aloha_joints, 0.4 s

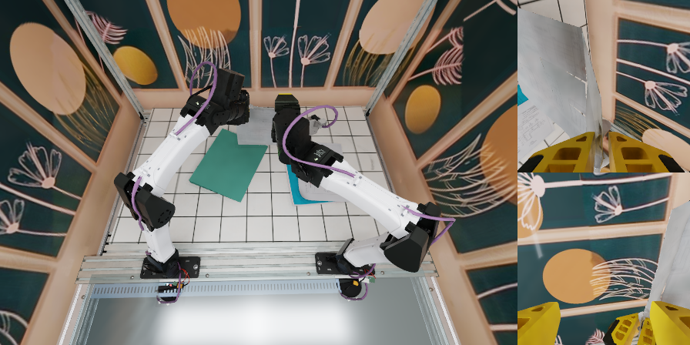R joints 49 82 80 -10 45 100, 372 -79 384, 99 1 -15, -15 2 -99, 59. L joints -34 109 119 -47 -10 -109, 451 31 324, 75 -30 -59, 61 -3 79, 8. Camera -106 -2 845, 50 -1 -87, -2 -100 0
[-0.588, 1.906, 2.085, -0.820, -0.172, -1.900, 0.09, 0.861, 1.432, 1.395, -0.167, 0.794, 1.744, 0.63]

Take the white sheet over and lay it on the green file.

[-0.525, 1.891, 2.001, -0.634, -0.075, -1.801, 0.00, 0.741, 1.244, 1.195, -0.214, 0.689, 1.717, 0.74]
